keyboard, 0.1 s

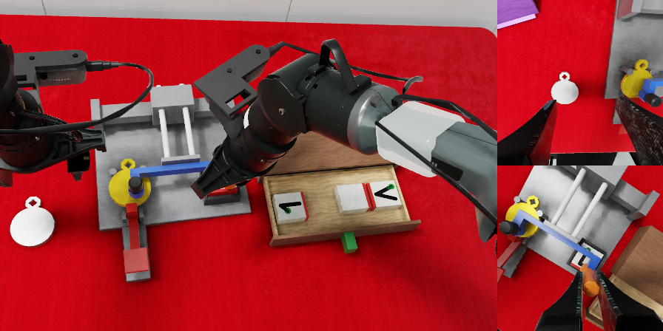R 56 598 327, -19 96 20, 73 0 68, 17. L -176 589 297, -1 100 7, 98 0 18, 74. Camera 690, 11 87 48, 99 -13 0

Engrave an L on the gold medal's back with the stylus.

R> a2 r4 w2 j1 x13
